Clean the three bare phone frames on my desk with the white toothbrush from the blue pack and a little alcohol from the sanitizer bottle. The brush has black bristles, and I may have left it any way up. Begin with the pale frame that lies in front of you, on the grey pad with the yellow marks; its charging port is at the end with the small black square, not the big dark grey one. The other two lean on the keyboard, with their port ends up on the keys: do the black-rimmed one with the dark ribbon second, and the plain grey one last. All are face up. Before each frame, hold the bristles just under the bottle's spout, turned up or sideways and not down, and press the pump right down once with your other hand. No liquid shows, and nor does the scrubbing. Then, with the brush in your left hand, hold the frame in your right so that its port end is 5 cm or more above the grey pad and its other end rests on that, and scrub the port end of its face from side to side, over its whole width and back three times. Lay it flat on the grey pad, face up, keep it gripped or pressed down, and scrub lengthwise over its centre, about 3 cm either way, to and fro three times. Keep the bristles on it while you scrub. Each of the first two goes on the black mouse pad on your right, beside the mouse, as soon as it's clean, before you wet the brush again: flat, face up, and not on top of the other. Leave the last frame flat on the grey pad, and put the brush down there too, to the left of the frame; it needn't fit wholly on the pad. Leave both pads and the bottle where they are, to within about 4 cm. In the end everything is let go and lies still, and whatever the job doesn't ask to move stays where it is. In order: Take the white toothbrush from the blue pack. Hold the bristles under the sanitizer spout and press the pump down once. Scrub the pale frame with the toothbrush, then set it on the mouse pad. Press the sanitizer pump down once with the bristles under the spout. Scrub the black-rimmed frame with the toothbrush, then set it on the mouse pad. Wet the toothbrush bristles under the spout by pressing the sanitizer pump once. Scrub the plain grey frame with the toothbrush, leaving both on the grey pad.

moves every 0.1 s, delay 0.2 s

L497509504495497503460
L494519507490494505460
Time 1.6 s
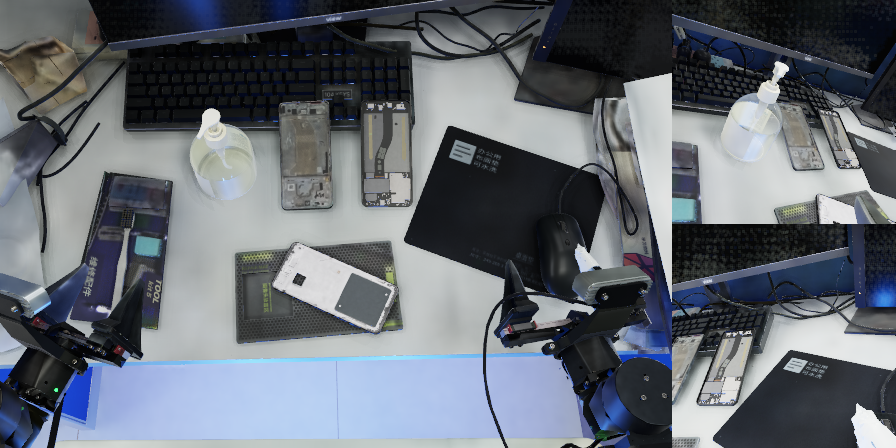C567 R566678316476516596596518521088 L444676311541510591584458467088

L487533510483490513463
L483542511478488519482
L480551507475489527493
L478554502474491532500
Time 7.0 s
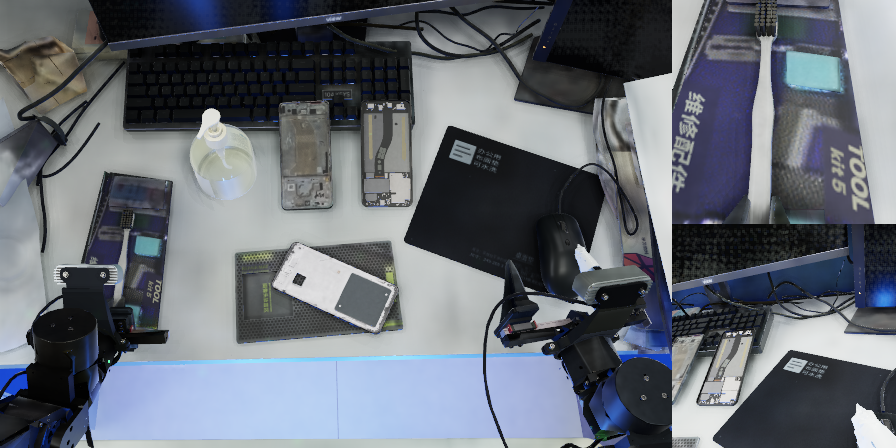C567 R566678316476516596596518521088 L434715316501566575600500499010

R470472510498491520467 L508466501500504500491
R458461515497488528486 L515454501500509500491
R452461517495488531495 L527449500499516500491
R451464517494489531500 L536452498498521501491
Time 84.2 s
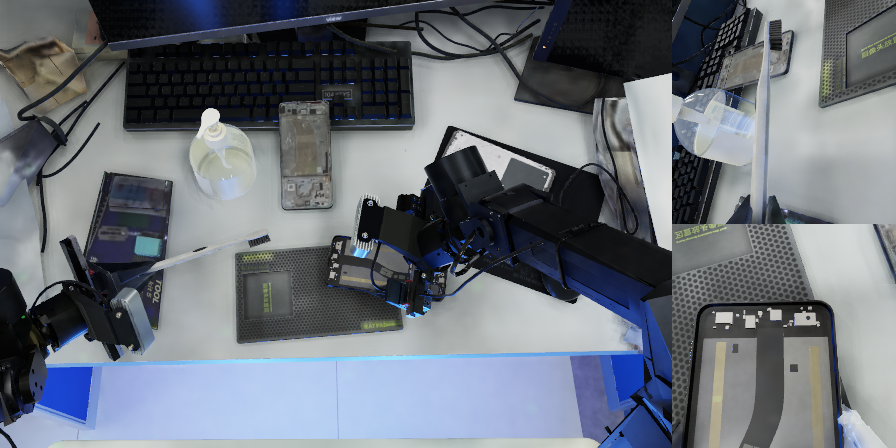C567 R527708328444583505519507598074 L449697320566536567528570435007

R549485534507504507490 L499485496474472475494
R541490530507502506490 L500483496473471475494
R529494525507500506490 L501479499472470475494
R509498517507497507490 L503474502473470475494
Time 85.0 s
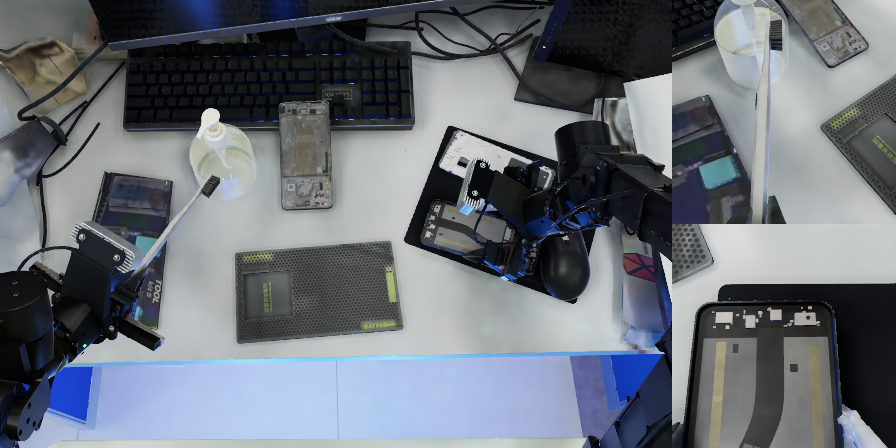C567 R553712338443582511530509595074 L449686318537560571590495458007

R493494512508497504490 L507485520499493492494
R493490512508497504490 L506486516504498495494
R493490512508497504490 L506482512506500496494
R493490512508497504490 L505482510507500496494
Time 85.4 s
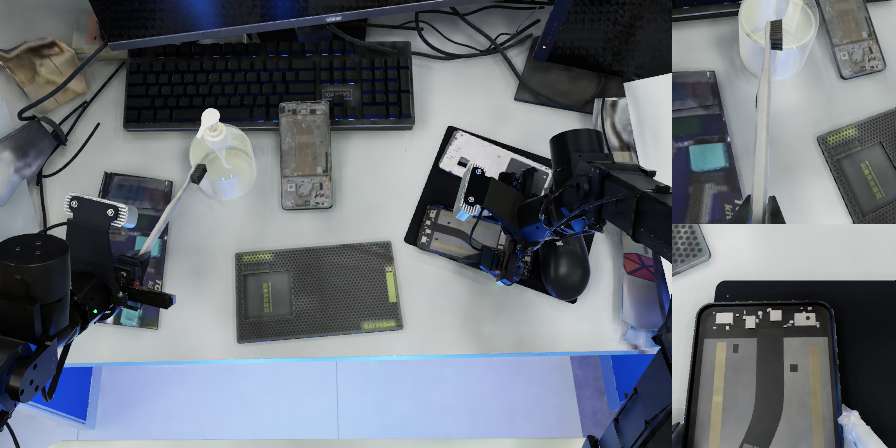C567 R553714338443581511530509595074 L450686322532567567594484471007

R493490512508497504490 L505484509506500496494
R494491509506498504490 L504484508506500496494
R495493506503498503490 L504485508506500496494
R497495504502499502490 L504487506505501497494
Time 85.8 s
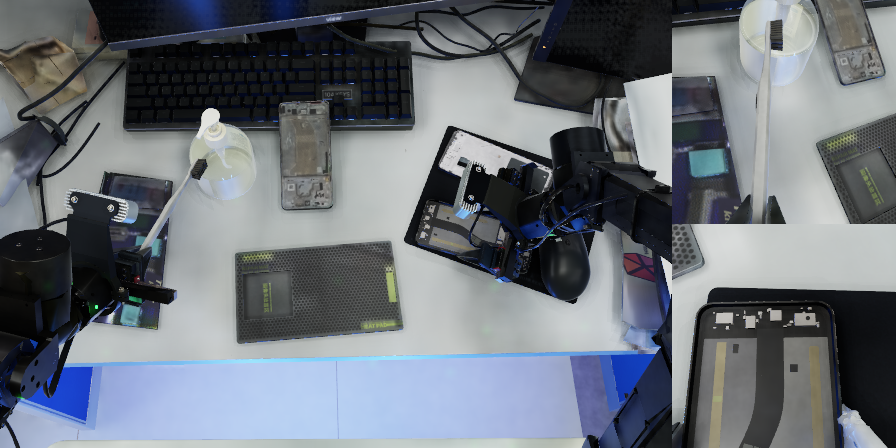C567 R552714340441580514529505596074 L450685323532565568594483471007

R498497501 L503492504503500498494
L502496502
hold
hold
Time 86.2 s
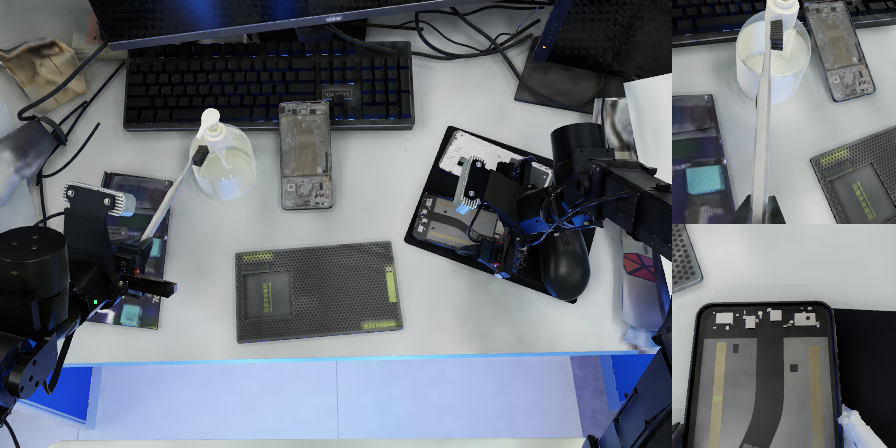C567 R551712341440579515528504596074 L452682324534562571594482471007

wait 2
R500502500
R501504500
R501506499
R502509499
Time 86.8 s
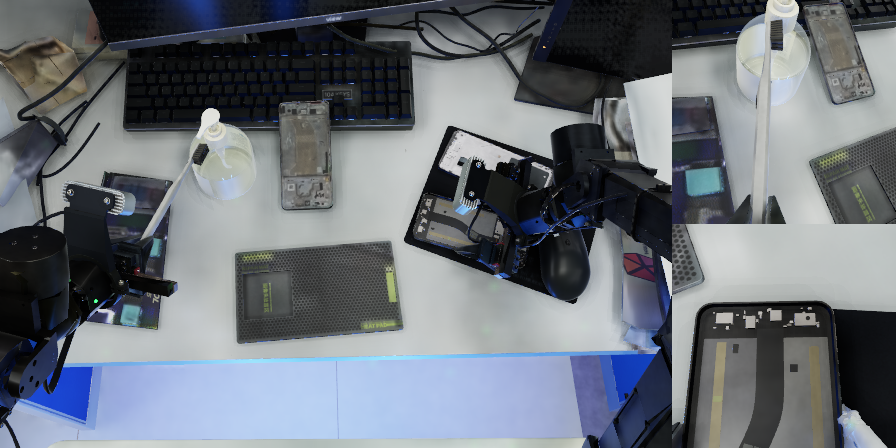C567 R551712341440578515528503596074 L451682324534562571594482471007

R503509499
R502507500
R502504500499500500514
R501503500499500500510
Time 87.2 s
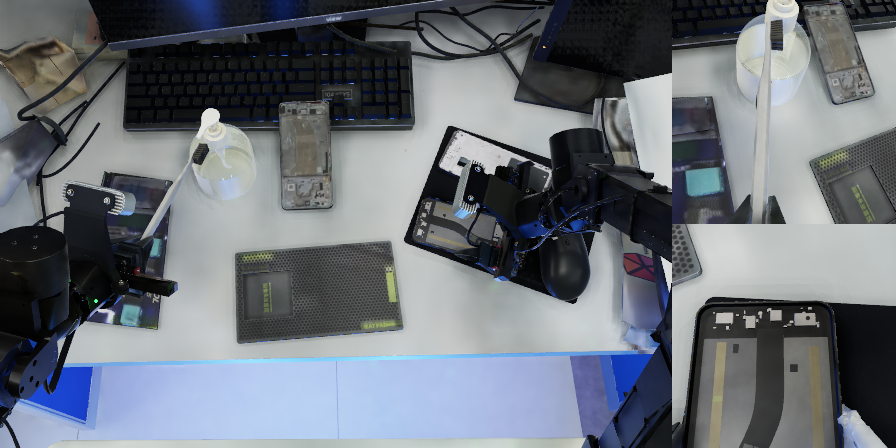C567 R551714341440578515528503596074 L451682324534562571594482471007

R501502500499500500507
R502503500
R502503499
R502503499
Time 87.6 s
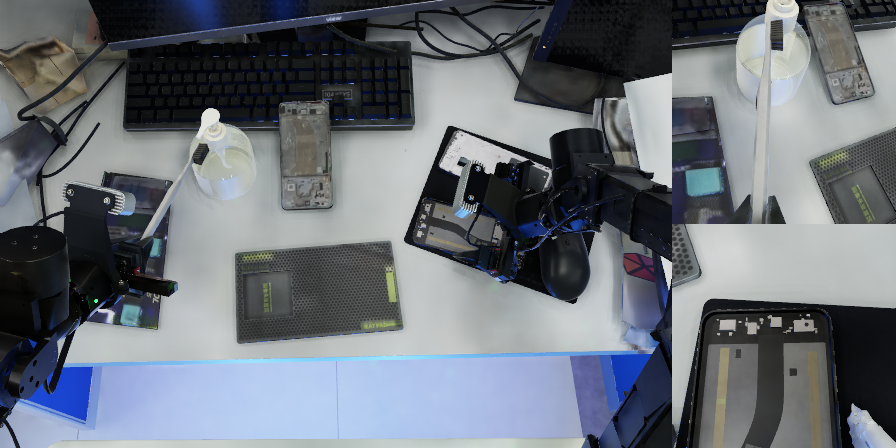C567 R551714341439578515527503596083 L451682324534562571594482471007

R502502499
R502502500
hold
hold
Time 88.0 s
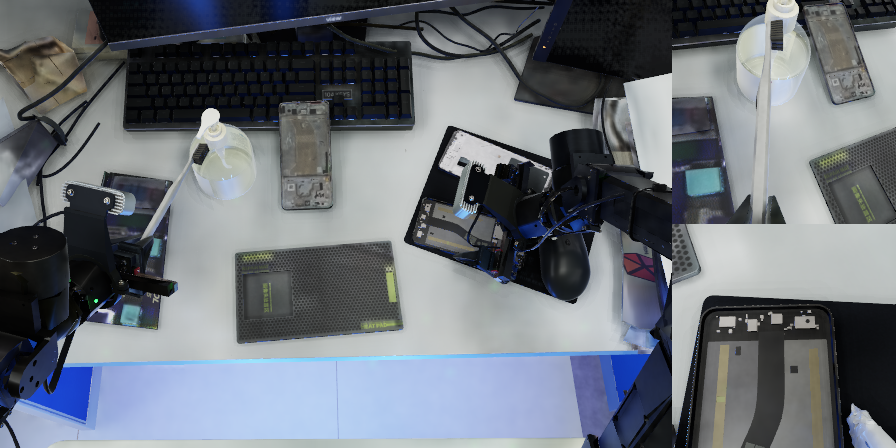C567 R551715341439578514527504596083 L451682324534562571594482471007

hold
hold
R501493500
R502485499
R499472500501501500500
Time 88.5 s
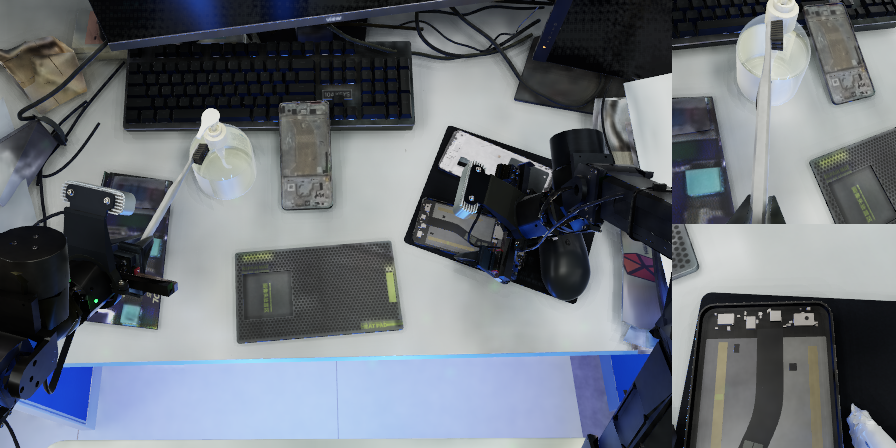C567 R552715341439578514528504596083 L451682324534562571594482471007

R495463501502502501500
R471461504503506504500
R448463507503510508500
R436467511504513510460
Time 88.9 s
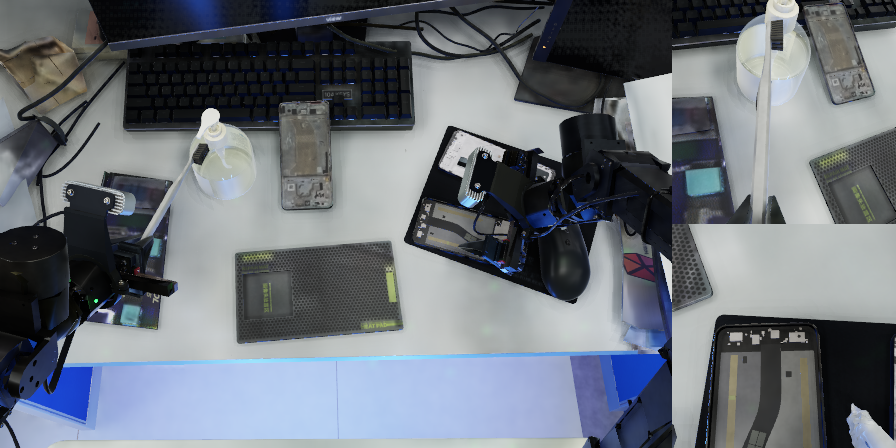C567 R550705341439578517529502596083 L451682324534562571594482471007

R438469514505515510460
R439469515506516510460
R439467516506516510460
R436465517506517511463
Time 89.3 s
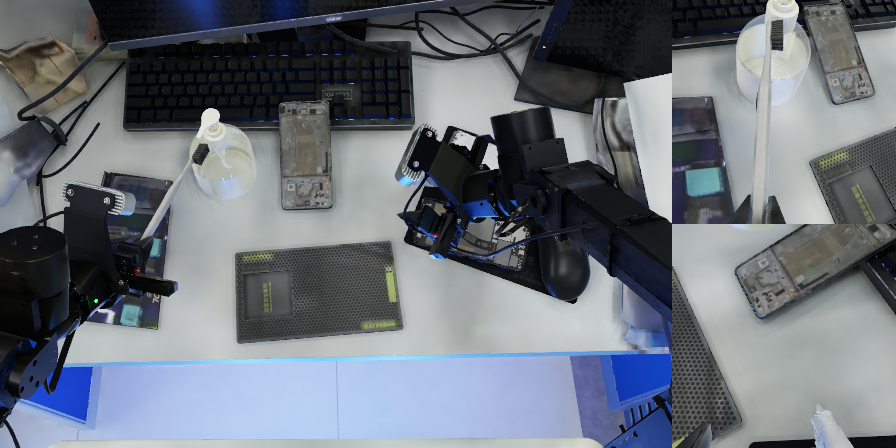C567 R524692344435570530542500591037 L451682324534562571594482471007

R433462519507517512480
R435464518507517512500
R438466517506517511500
R452471515505514509500
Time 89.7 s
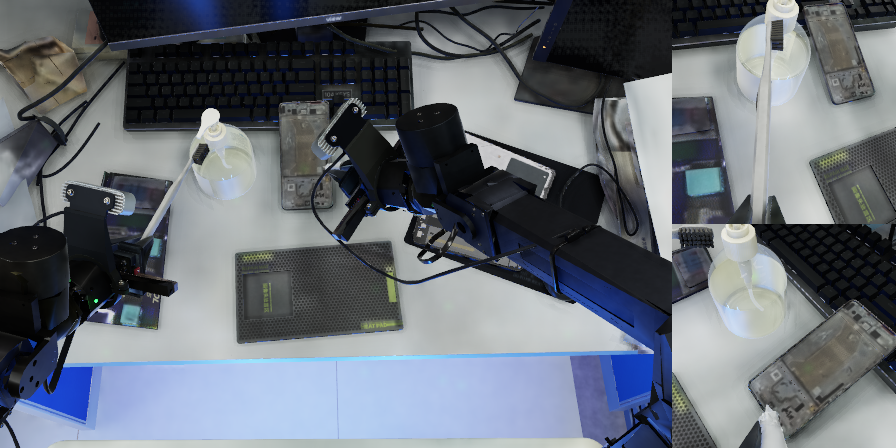C567 R502683348435561545556499583000 L451682324534562571594482471007

R464476512505511508500
R482485509503507506500
R493490505502504504500
R499492504502502503500
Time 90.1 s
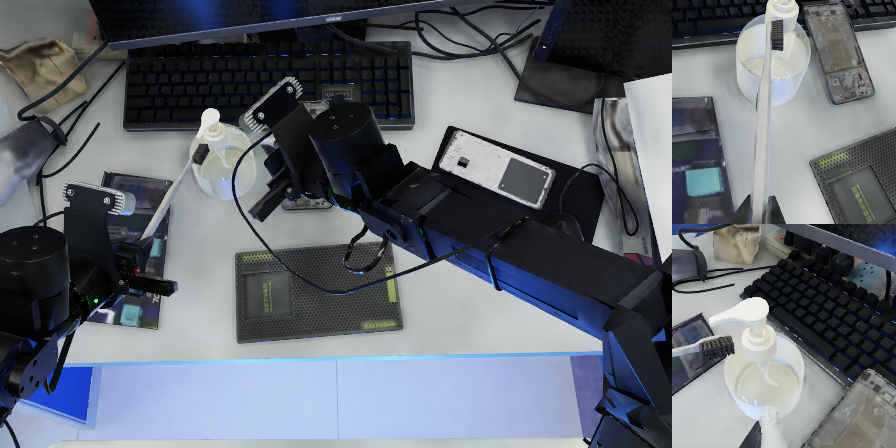C567 R484675351437554556566500575000 L451682324534562571594482471007

R498492504502502502500
R498492503502502502500
R498493503502501502500
R498495501
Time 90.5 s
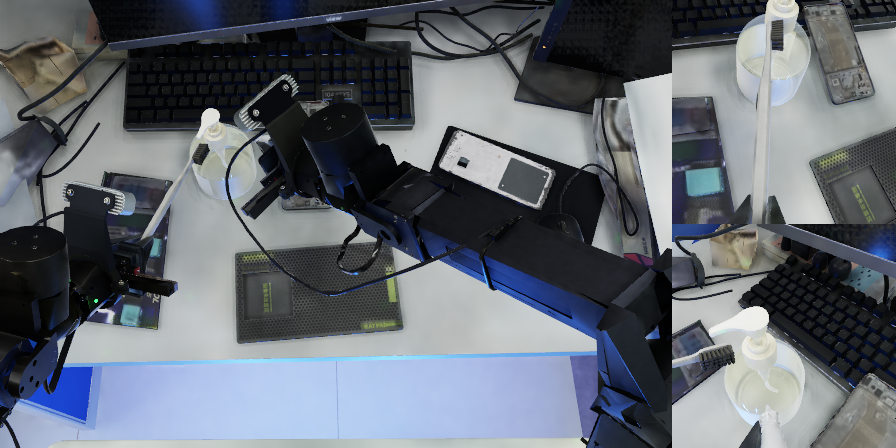C567 R484675352438553558568500573000 L451682324534561571594482471007

R499496501
R499497500
R499498500
hold
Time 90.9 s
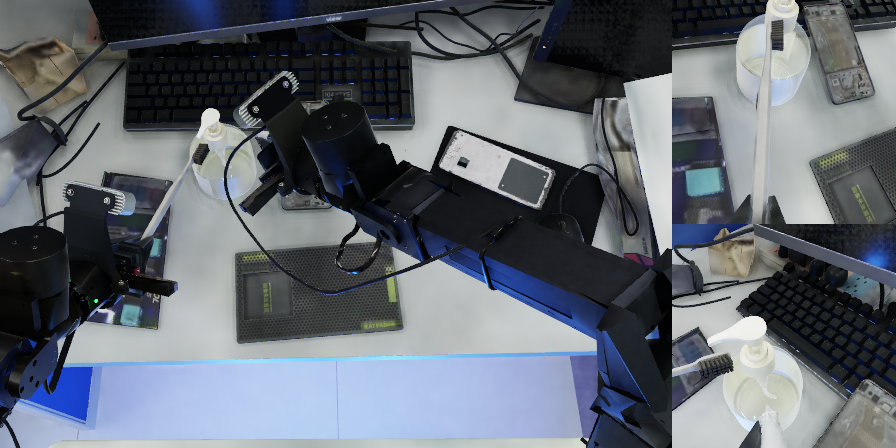C567 R483674353438551559568500573000 L451682324534561571594482471007

R492499506
R484499511
R471503520
R462508526
R468513523
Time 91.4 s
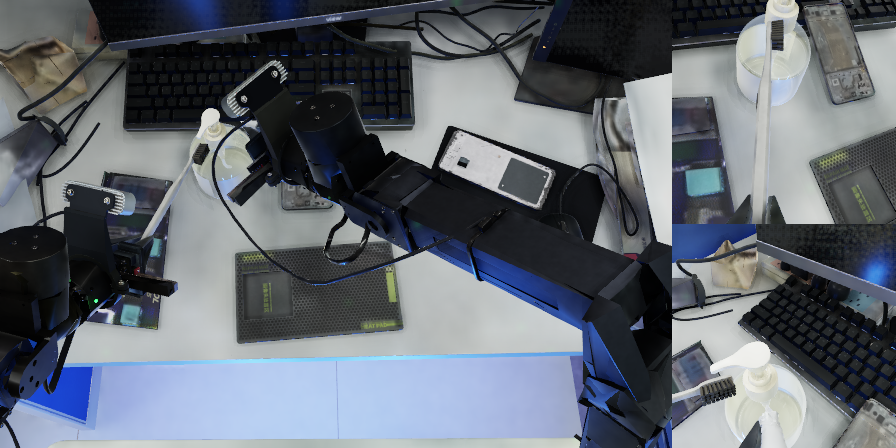C567 R477672357436549559568500573000 L451682324534561571594482471007

R478517517
R492523508497501497500
R500529501496501495500
R505535495494501493500
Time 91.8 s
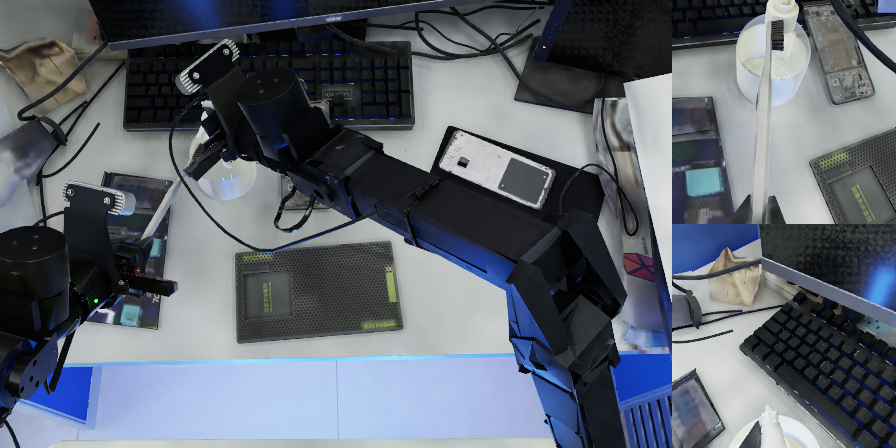C567 R467676364436550559568500573000 L451682324534561571594482471007

R508546492491500491500
R512557488488500488500
R515569484485500485500
R516571483484500484500
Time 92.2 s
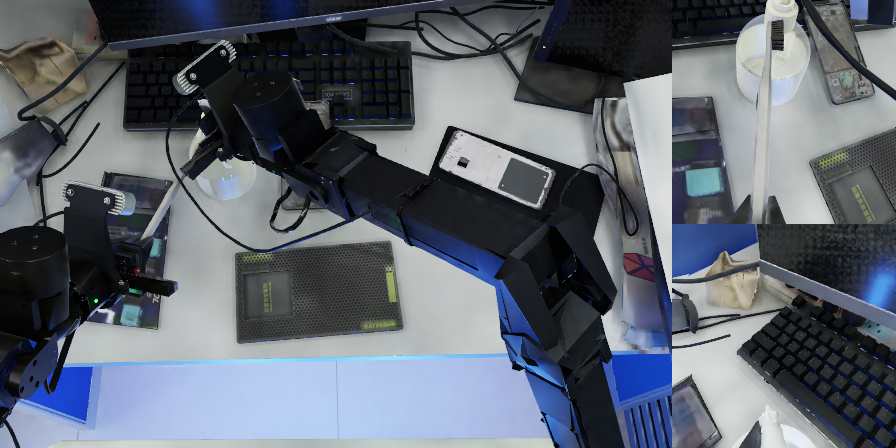C567 R465677365436548560569500573000 L451682324534561571594482471007

R517569482484500484500
R517564482485500485500
R517563483485500485500
R517563483485500485500
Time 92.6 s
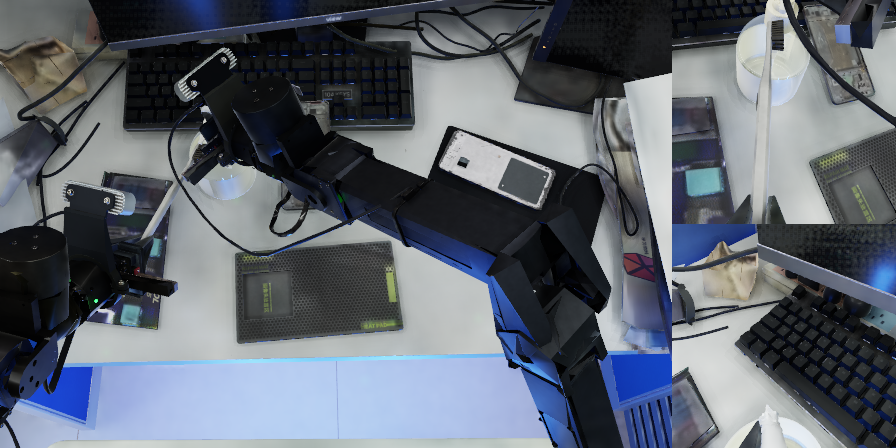C567 R465680365437549560569500573000 L451682324534561571594482471007

R517563482484500485500
R518563482484500485500
R518563482484500485500
R518563482484500484500
R518563482484500484500
R515549485487500487500
R512535489490500490500
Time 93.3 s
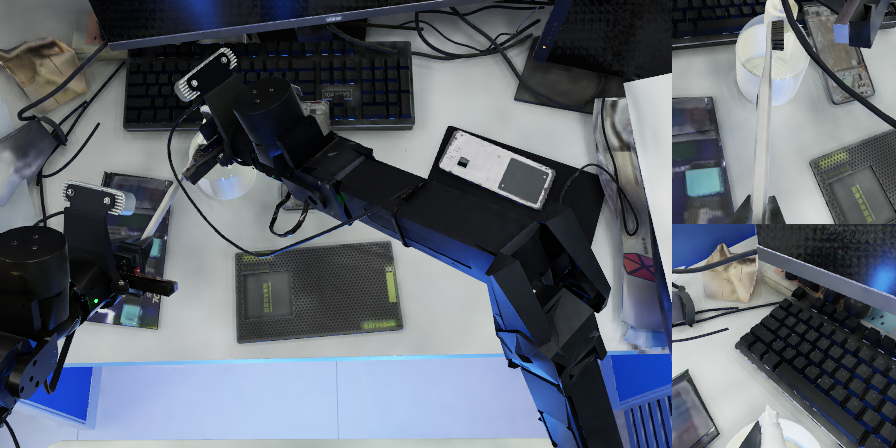C567 R465680365437549560569500573000 L451682324534561571594482471007

R508515494494500494500
R504494499498500498500
R505487498498500498500
R506485497498500498500
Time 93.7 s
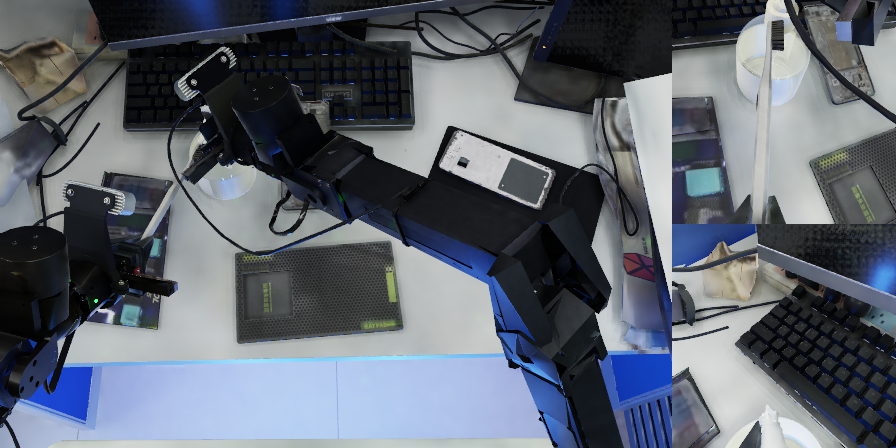C567 R465678365437549560569500573000 L451682324534561571594482471007

R521494484498501498500
R534496473499503499500
R539516480497516498540
R539535492495528496540
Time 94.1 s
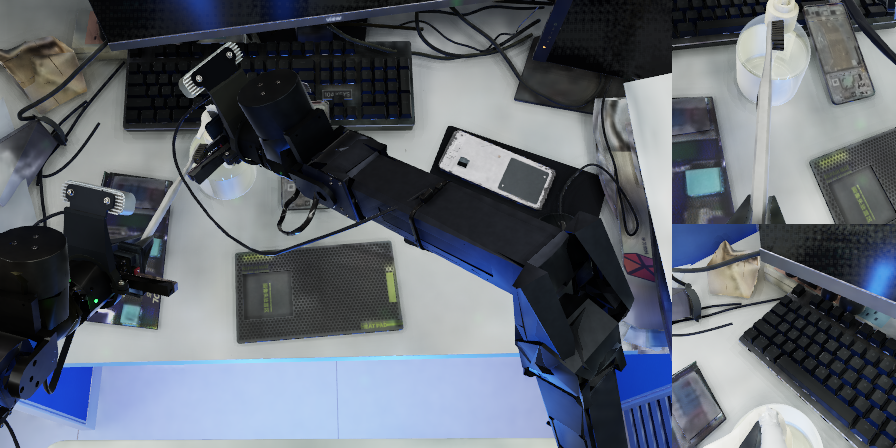C567 R472675359438552559569500572000 L451682324534561571594482471007

R539549498493535495540
R539550501492537495540
R538550503492538495540
R539553501491537494527
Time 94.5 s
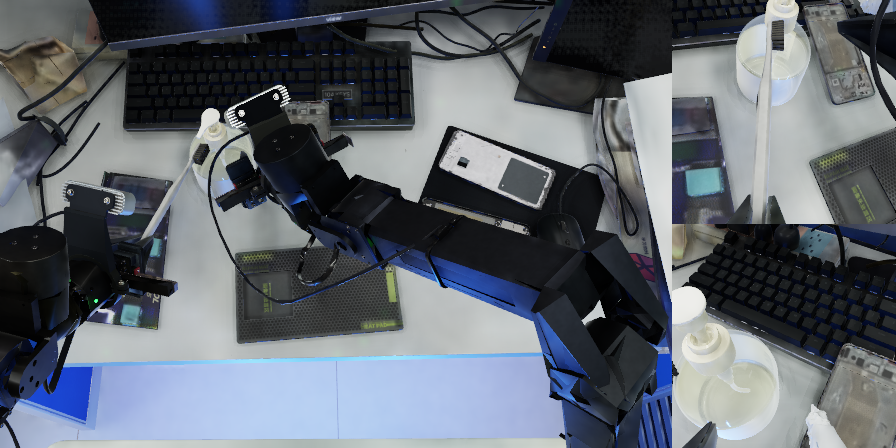C567 R485689357467559574591500541059 L451682324534561571594482471007

R529542500494527495511
R520530499497517497500
R510515499499508498500
R506506499499504498500
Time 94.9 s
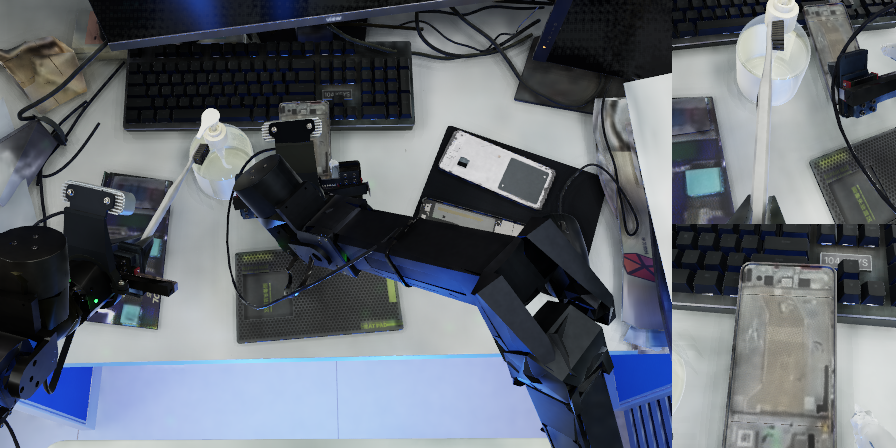C567 R495705358497566575600496508087 L451682324534561571594482471007

R504502500
R504503499
R505504499
R505504499
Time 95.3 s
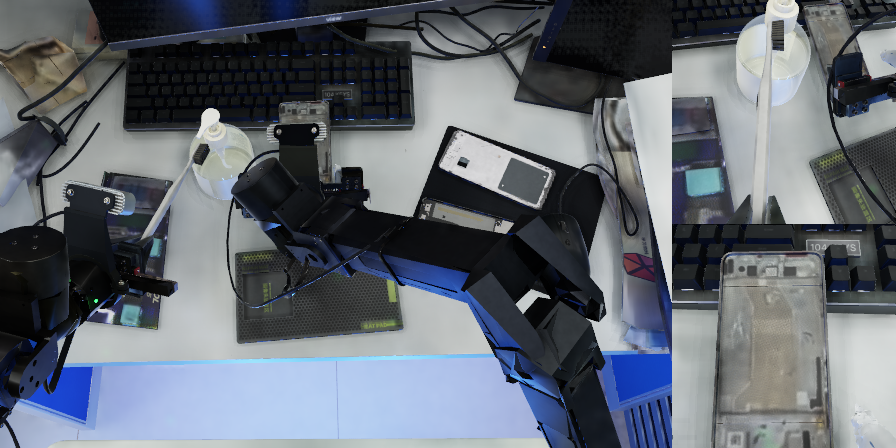C567 R496705358498566575600497505087 L451682324534561571594482471007

R504503499
R503502499
hold
hold
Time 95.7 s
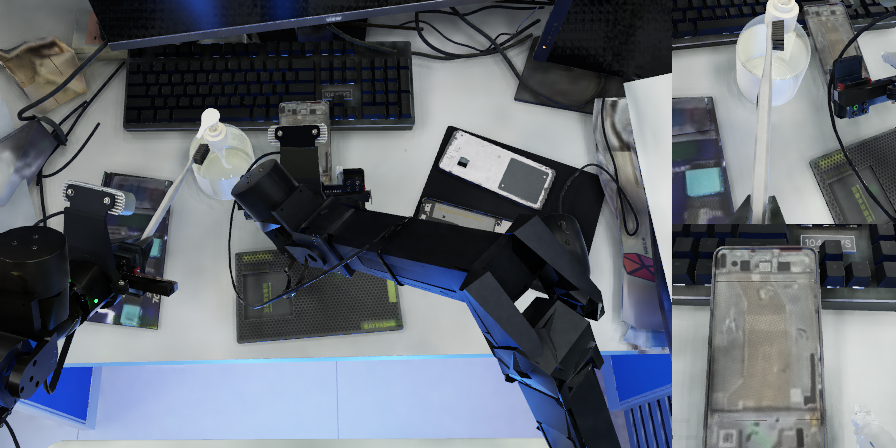C567 R497706357500566575600495504087 L451682324534561571594482471007

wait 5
R500501508
R500503515501500501500
R499506522
R497507525502499501500
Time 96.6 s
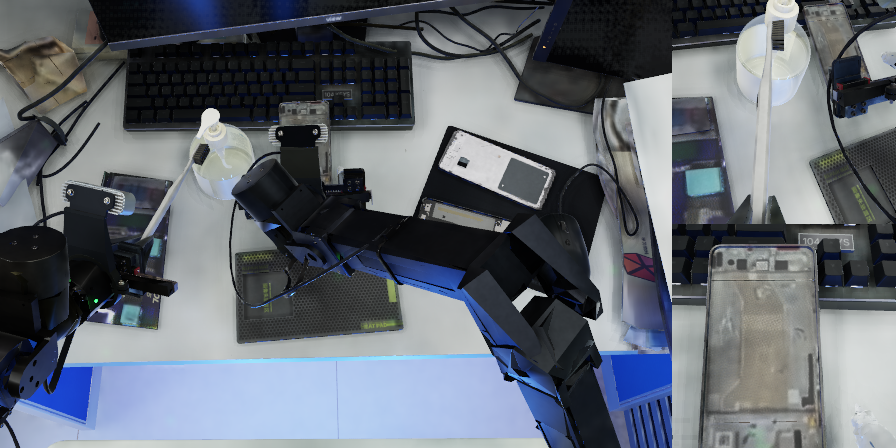C567 R497707359501566575600494503087 L451682324534561571594482471007

R495508519
R495509513
R495505508
R497504504
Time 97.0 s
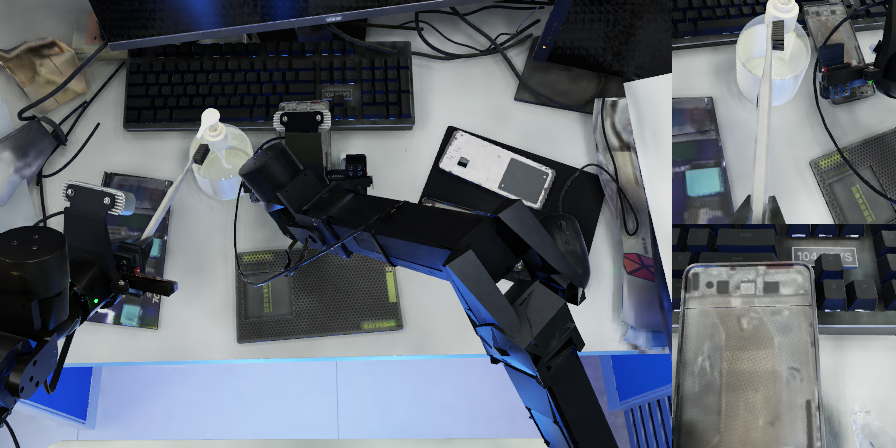C567 R497710366502565576600494503087 L451682324534561571594482471007

R497499503
R496498502
R496498502
R496498502
R497498502500498501460
R497499502500499501460
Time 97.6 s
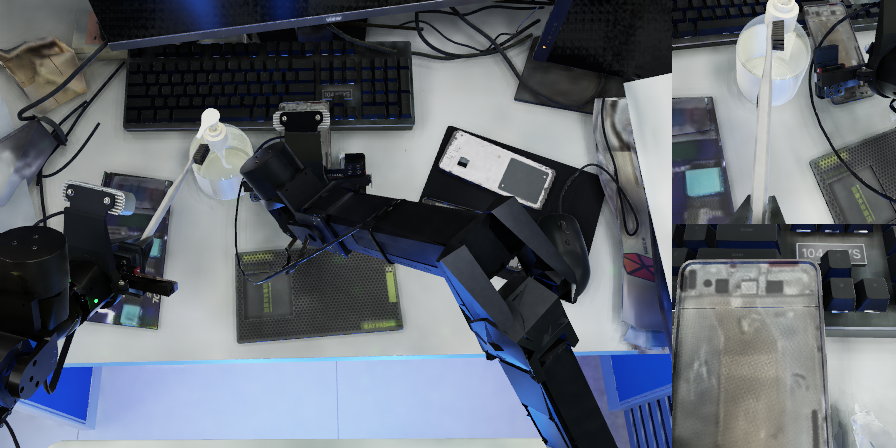C567 R497712367502565576600494503087 L451682324534561571594482471007

R499499501500500501460
R500499500500500501460
R500500500500500500460
hold
